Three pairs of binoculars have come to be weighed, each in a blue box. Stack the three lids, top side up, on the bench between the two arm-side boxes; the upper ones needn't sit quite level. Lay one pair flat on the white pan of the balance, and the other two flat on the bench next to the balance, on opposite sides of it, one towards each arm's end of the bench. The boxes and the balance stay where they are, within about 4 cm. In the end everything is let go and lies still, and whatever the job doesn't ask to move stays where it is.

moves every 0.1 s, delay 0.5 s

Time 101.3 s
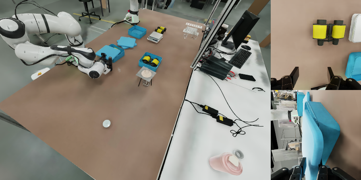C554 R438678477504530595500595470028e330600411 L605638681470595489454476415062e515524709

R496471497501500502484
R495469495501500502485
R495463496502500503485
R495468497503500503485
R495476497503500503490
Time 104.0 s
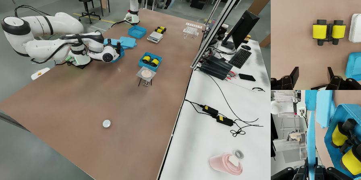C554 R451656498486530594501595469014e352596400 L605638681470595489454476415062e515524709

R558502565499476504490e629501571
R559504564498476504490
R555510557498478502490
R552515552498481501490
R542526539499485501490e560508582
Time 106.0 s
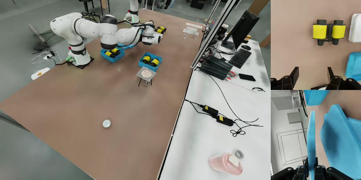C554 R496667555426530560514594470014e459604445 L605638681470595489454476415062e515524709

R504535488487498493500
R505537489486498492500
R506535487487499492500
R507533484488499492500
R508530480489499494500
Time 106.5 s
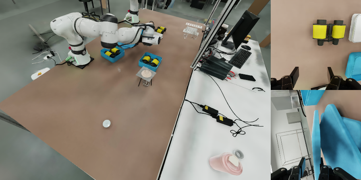C554 R496670554426531560514594469036e459603446 L605638681470595489454476415062e515524709

R509528477491499495500
R509526477492499496500
R508525477493499497500
R505523480494498497500
R501522482494498497500
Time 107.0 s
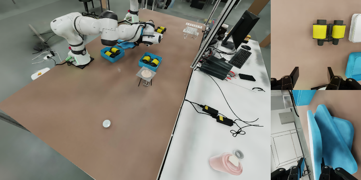C554 R498673551427538557518591462038e459600447 L605638681470595489454476415062e515524709

R499522485495497497500
R498522486495497498500
R497522486495497498500
R498522487495497498500e501496506
R498518490496497498500
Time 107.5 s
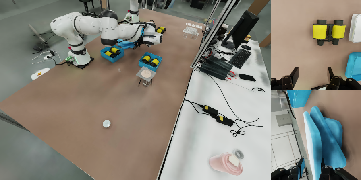C554 R501675548429541557519589459038e459599447 L605638681470595489454476415062e515524709

R499512494497498498500
R500505499498498498500
hold
hold
hold
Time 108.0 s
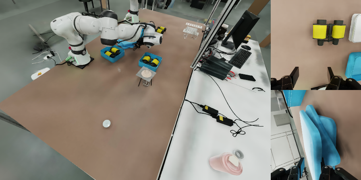C554 R501678545429543555520588457038e459599447 L605638681470595489454476415062e515524709

hold
hold
hold
hold
hold
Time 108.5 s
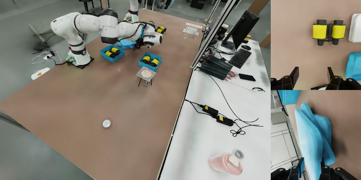C554 R501680544428546552523587455038e460597449 L605638681470595489454476415062e515524709

hold
R499499502499501500500
R498500503498501499500
R496501506493501497500
R494502509489501495500
R492502512484501494500
R490502513482501493500
R489502513481501492500
R489503511481501491500
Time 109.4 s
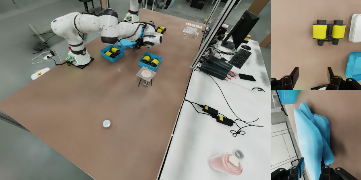C554 R501681544428546552523586455038e460596449 L605638681470595489454476415062e515524709

R490503507483501492500
R492504505484502493500
R495505500488502495500
R498505496492502497500
R501505492494503498500
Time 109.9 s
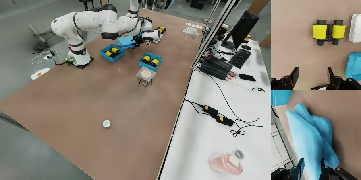C554 R498681549431559543529576442038e459590453 L605638681470595489454476415062e515524709

R503505489495503498500
R504504488496503498500
R505503487497502498500
R505502486497502498500
R505502486497502499500
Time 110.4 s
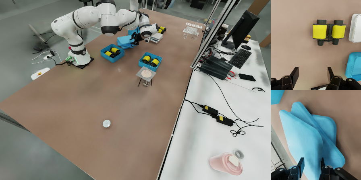C554 R496681550434566536532569435038e459584455 L605638681470595489454476415062e515524709

R503501489
R501501492
R499500495
R499500496
R498500497
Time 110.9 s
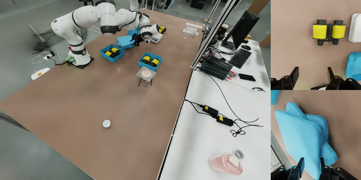C554 R498682547435567536532568434038e458583454 L605638681470595489454476415062e515524709

R498500497
R497500498
R497501499
hold
hold
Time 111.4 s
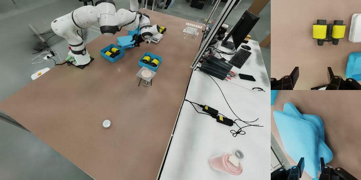C554 R499682545435567537532567433038e458583454 L605638681470595489454476415062e515524709

hold
hold
hold
R502500501
R501500502
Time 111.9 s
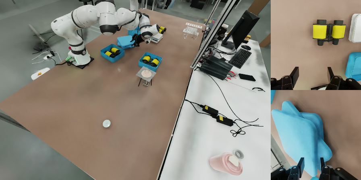C554 R498682544435568535532566432038e458582454 L605638681470595489454476415062e515524709

R501500502
R501500502
R503493499
R504487495
R505480493
R504474492
R502465492
R499459492
R511457483500497501500
R523458474499496499500
R541468462497491495509
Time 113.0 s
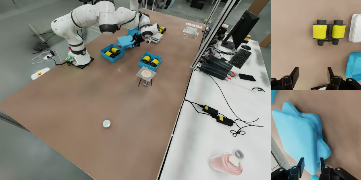C554 R500680543437569535532565431038e457580453 L605638681470595489454476415062e515524709

R555478455495487492509
R563490451493482487513
R567499452491479485506
R568504454491477484505e515519546
R568505455492477484500
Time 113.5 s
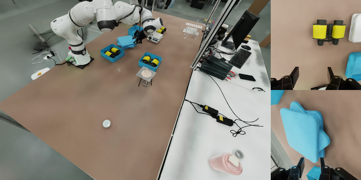C554 R506667535438572532536562430040e455576453 L605638681470595489454476415062e515524709

R565507455494478485500
R562508455495479486500
R553513458497483490500
R546519463499486492500
R531530474501490496500
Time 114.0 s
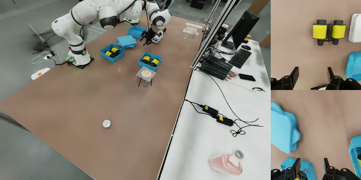C554 R528664516450586511560543433054e457576461 L605638681470595489454476415062e515524709

R519538483502493498500
R508541493502495499500
R501540498502496500500
R499531500502497501500
R498521500502497501500
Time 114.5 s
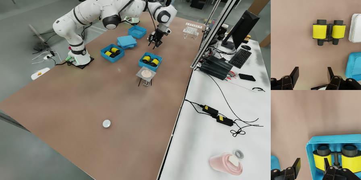C554 R548664499467594494580524445054e459579468 L605638681470595489454476415062e515524709

R499514499502498501500
R500511499502498501500
R500511499502498501500
R500511499502498501500
R500510499502498501500
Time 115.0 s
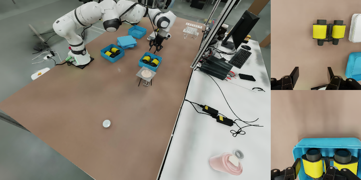C554 R551674496469595492582522448054e460584467 L605638681470595489454476415062e515524709

R500509499
R501505500
R501502501
R501499501
R502498501
R501497501
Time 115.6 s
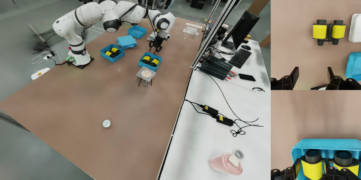C554 R551676496469595493583523449054e461584467 L605638681470595489454476415062e515524709

R501498501
R501498501
R500498501
R500499502
R499499502
hold
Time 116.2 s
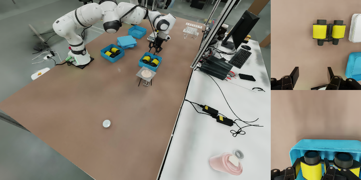C554 R551677496469595493583524450054e461585466 L605638681470595489454476415062e515524709

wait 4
R497503500
R496507500
R494512500
R493516499
R492519498
R493521497
R493521496
R493521496
